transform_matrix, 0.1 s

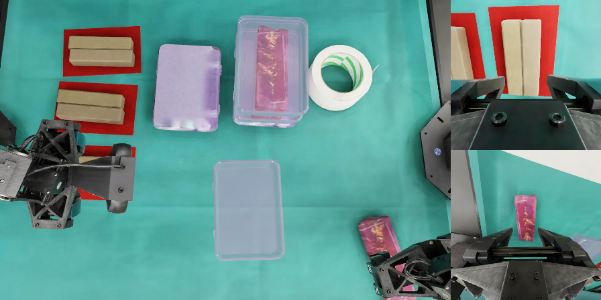R -184 -289 57, 0 0 -100, -25 97 0, 64. L -45 240 71, 14 4 -99, -99 5 -14, 52. Camera -134 10 680, 21 -3 -98, 0 -100 3
right matrix: -0.969 -0.249 -0.001 -0.184 -0.249 0.969 -0.003 -0.289 0.002 -0.003 -1.000 0.057; gripper: 0.064
left matrix: -0.041 -0.989 0.139 -0.045 -0.998 0.047 0.043 0.240 -0.049 -0.137 -0.989 0.071; gripper: 0.052

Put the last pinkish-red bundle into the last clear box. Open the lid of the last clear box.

right matrix: -0.968 -0.249 -0.001 -0.184 -0.249 0.968 -0.003 -0.289 0.002 -0.002 -1.000 0.057; gripper: 0.065
left matrix: -0.074 -0.997 0.027 -0.057 -0.997 0.074 0.023 0.231 -0.025 -0.026 -0.999 0.097
